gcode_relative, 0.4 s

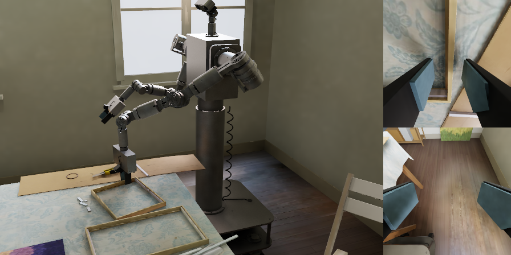R 533 -395 124, 73 1 -68, 0 -100 -1, 82. L 521 224 24, -1 1 -100, 25 -97 -1, 36. Base. Camera 779 1834 864, -32 -88 -34, -94 34 0

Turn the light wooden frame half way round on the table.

T1 G91 G1 X-0.9 Y-0.1 Z8.4 A0.0 B0.2 C0.0 S82.0
T2 G91 G1 X2.4 Y-1.5 Z-1.0 A-0.3 B-0.4 C0.1 S34.5
